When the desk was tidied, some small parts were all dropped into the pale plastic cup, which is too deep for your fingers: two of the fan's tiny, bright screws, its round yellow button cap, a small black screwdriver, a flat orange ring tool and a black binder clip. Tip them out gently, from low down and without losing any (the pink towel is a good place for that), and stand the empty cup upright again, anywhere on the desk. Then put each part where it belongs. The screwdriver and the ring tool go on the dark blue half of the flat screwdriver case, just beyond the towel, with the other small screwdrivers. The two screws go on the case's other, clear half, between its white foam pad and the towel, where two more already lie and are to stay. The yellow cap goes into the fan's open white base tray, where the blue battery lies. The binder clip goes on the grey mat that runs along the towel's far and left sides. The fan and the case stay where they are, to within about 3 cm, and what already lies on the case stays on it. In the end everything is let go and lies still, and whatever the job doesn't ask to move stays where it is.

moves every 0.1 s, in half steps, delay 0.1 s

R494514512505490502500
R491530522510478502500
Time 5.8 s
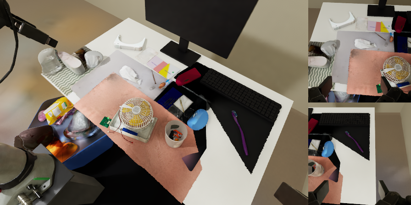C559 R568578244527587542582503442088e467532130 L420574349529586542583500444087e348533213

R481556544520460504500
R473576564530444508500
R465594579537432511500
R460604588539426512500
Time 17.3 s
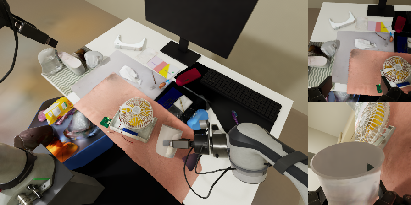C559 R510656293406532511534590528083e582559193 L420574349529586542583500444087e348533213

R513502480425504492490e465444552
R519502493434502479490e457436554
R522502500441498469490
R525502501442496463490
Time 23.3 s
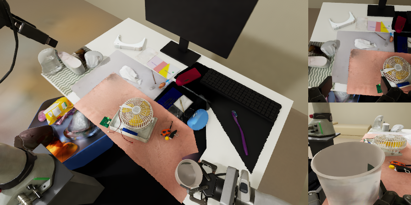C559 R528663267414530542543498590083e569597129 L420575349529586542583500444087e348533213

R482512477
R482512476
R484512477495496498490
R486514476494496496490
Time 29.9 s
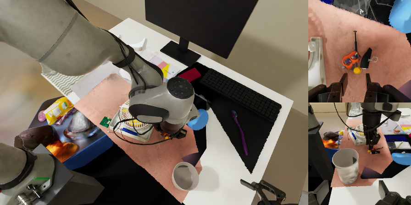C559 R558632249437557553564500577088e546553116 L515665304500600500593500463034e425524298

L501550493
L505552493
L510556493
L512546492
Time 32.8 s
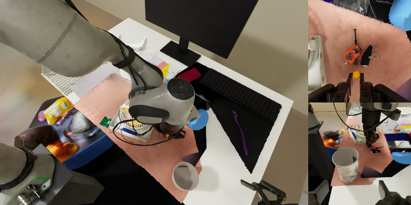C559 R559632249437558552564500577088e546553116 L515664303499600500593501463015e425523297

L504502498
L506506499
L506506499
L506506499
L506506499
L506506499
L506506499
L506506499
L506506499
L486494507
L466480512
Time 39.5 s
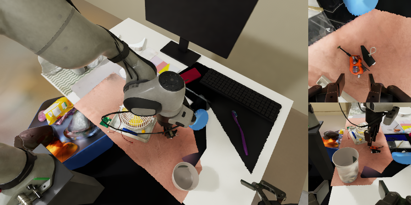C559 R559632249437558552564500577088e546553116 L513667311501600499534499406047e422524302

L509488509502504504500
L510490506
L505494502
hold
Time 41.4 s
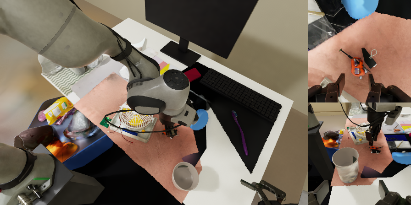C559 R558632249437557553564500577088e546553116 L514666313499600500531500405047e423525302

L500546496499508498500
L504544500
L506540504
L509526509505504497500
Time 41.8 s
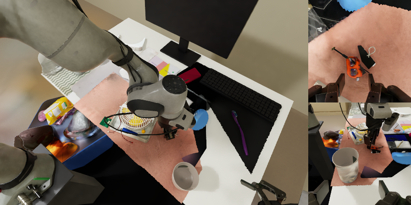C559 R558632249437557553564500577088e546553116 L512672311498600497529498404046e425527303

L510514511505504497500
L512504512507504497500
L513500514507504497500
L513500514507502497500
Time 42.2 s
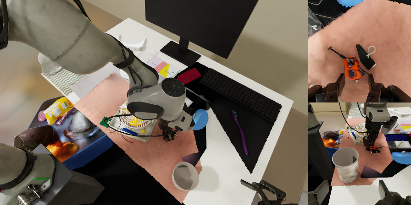C559 R559632249437557553564500577088e546553116 L512674310498600497529498404046e426528304

L511500514505502497500
L510502511505500497460
L508504507504500498460
L505504502502498499460
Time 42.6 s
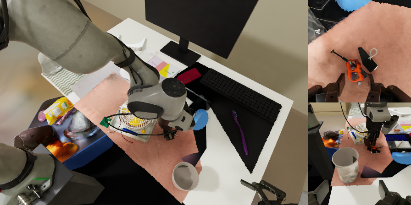C559 R559632249437557553564500577088e546553116 L513674312499600499527499404046e426528304

L502504499500498500471
L499504498500498500471
L499504498498500501471
L497482499
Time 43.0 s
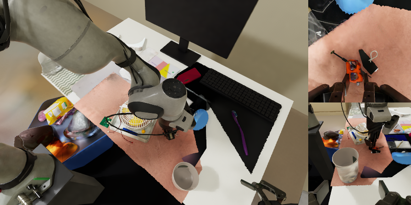C559 R559632249437557553564500577088e546553116 L514674312500600500528500404029e427529304

L497462499
L497442499
L495424498
L488430497
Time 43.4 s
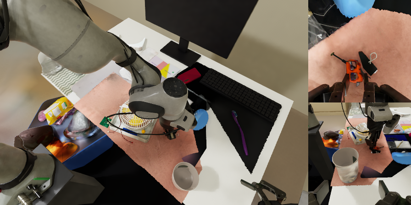C559 R559632249437557553564500577088e546553116 L515672312501600500528500404029e426528304

L483442497
L478456495
L476468492
L475474490
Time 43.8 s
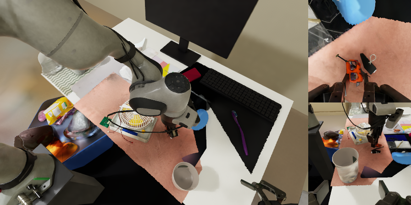C559 R559632249437557553564500577088e546553116 L517668313501600501528501404029e425526303

L475474490
L477474493
L480478496
L486486498
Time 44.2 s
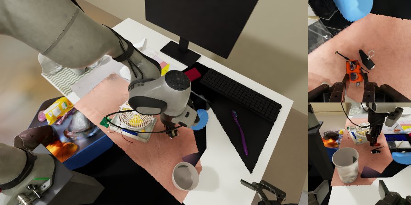C559 R559632249437557553564500577088e546553116 L515666312500600499527500404029e423525302

L493494499
hold
L504506498
L506506499
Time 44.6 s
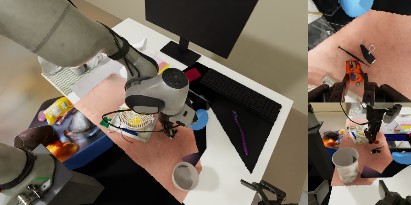C559 R559632249437557553564500577088e546553116 L513664312499600500527500404029e421523301

L508506498
L509506500
L509506500
L509506500
L509506500
L509506500
L514506524499512498490
L519506549499524498490
L529506593499544498490
L533508628500558500490
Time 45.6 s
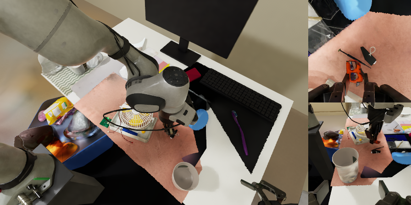C559 R559632249437557553564500577088e546553116 L514663315500600499520499402029e422524302

L539510659501572502490
L544514674503578501490
L547516680503584501490
L549518680504584500490
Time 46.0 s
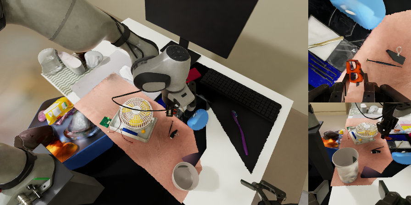C559 R559632249437557553564500577088e546553116 L518663332501600498490498401029e421528310

L549518672505582502490
L550516664505580502490
L544522632505564502490
L537528604505550502490
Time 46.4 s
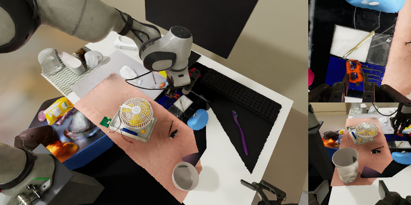C559 R559632249437557553564500577088e546553116 L524664360501600498446499416029e423541321

L525542566504530503490
L516552537504516505490
L510550520506508504490
L506544513507506505490
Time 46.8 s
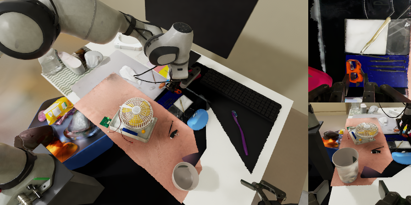C559 R559632249437557553564500577088e546553116 L527669369502600496434498425029e426551326

L503528512509504505490
L503514516511504504490
L502504519511504504490
L501504520510504502490
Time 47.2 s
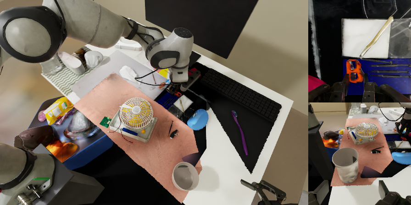C559 R559632249437557553564500577088e546553116 L528673368501600495433497426029e427554326

L501506520510502502514
L498506519510502502512
L501506515508502503512
L504504509505500502507
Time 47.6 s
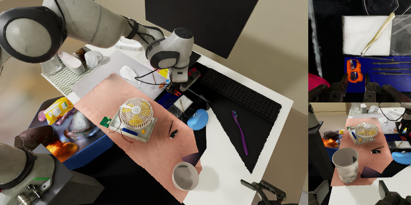C559 R558632249437557553564500577088e546553116 L527673369500600497432498426033e427554326

L504504505
hold
hold
hold
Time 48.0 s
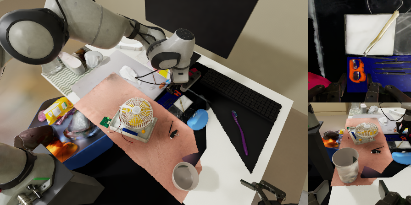C559 R558632249437557553564500577088e546553116 L528674371500600500432500427040e428555326

hold
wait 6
L497476499
L496452497
L495442485500486500500
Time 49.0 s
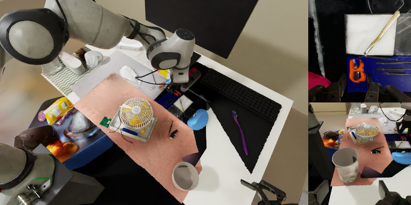C559 R558632249437557553564500577088e546553116 L528674371500600500432500426040e428555326

L492434470500472500500
L487440442498446501500
L479452415496426502500
L472462387496402502500
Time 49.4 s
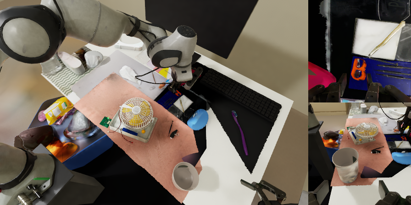C559 R558632249437557553564500577088e546553116 L529670369500600501446501416040e428552324

L468468373498386501500
L463470367500374500494
L460468366500368500494
L456466368500366500493
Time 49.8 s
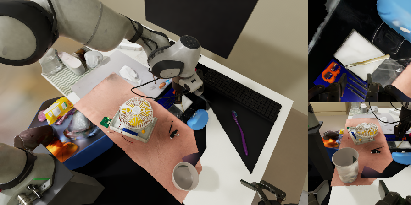C559 R558632249437557553564500577088e546553116 L529669352499600500501500400038e430544317

L454464373500364500500
L456464381499370498500
L457466388501376497500
L460466404501392497500
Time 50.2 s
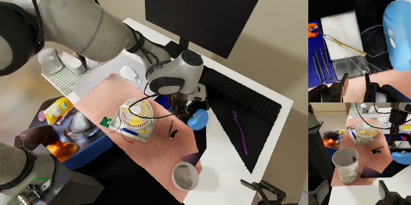C559 R558632249437557553564500577088e546553116 L526669334499600500563501423033e432536307

L462468416501406497500
L468468438499426498500
L471470454498442496500
L475472472498464496500
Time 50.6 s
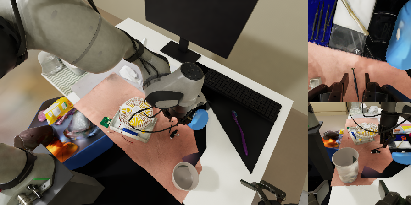C559 R558632249437557553564500577088e546553116 L524668322498600501591502458033e433531299

L480472485498478496500
L482474491498488496500
L485472492498492496500
L485474492497494495500
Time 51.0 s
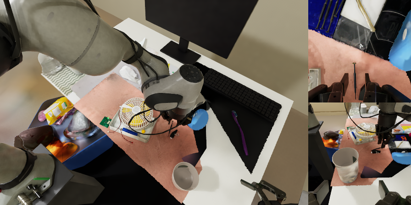C559 R558632249437557553564500577088e546553116 L523668320498600501595502468033e433530297

L486472489497494495500
L485474492
L487478495
L492484497
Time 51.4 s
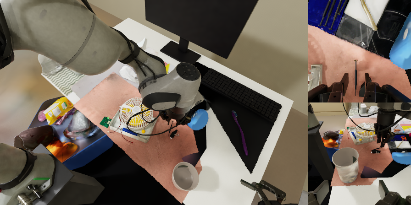C559 R558632249437557553564500577088e546553116 L522666319500600500596500471033e431528296

L499494498
L502502499
L504508500
L505510502
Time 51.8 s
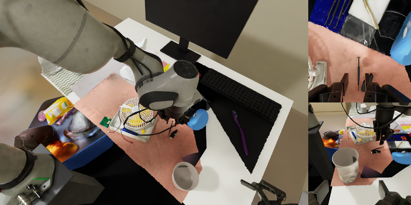C559 R558632249437557553564500577088e546553116 L520664319500600500596500471033e429525294

L507508501
L507508501
L507508501
L507508501
L507508501
L507506501
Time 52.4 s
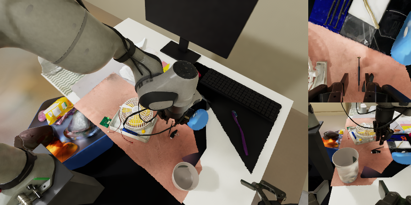C559 R558632249437557553564500577088e546553116 L520664319500600500595500470033e429526295

L507504501
L508500503
L505498502
hold
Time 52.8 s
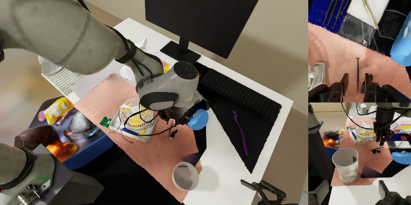C559 R558632249437557553564500577088e546553116 L521665319500600500596500470033e430526295

hold
hold
hold
hold
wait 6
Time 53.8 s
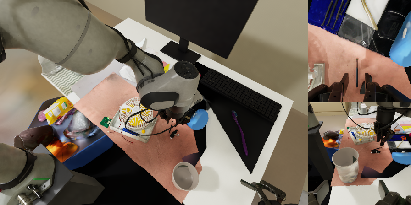C559 R558632249437557553564500577088e546553116 L521665319500600500596500470033e430527295

hold
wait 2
L500516500500500500488
L500534500500500500488
L500546500500500500487
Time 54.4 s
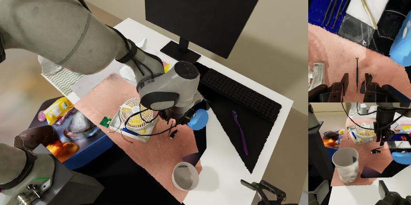C559 R558632249437557553564500577088e546553116 L521665319500600499595500470028e430527295

L501552502
L504552505
L509548509
L510534511
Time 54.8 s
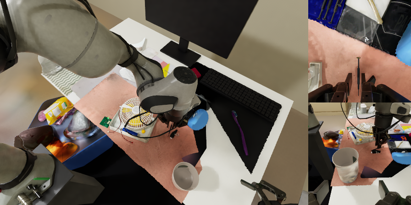C559 R558632249437557553564500577088e546553116 L519671317499600498596501470020e432529296

L512522512505500497500
L512512512505500497500
L513508514505502497500
L511508513505500497500
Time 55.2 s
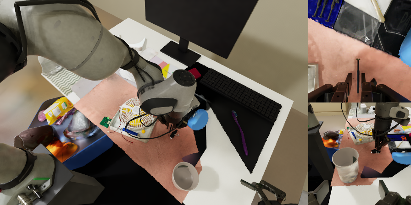C559 R558632249437557553564500577088e546553116 L520673317499600497596500471020e434531297

L509508514505500497500
L508510512505500497479
L506510508504502498479
L503508505504500498480
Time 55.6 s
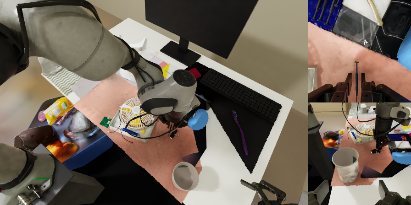C559 R558632249437557553564500577088e546553116 L521674318500600499595500470012e434531297

L499506503503500501495
L498506501501498502495
L497506499
L497484499
